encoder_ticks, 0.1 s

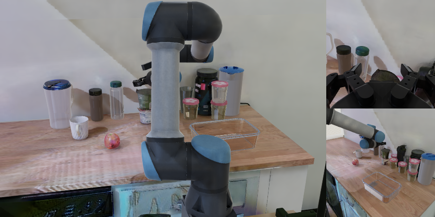R joints -193 -69 96 -9 61 159, 718 96 236, 92 29 -26, 34 -92 20, 85. Camera -929 338 710, 92 -19 -35, -20 -98 0
-147,1259,3135,1946,2741,3861,85

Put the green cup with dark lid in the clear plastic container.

-138,1330,3118,2045,2845,3958,85
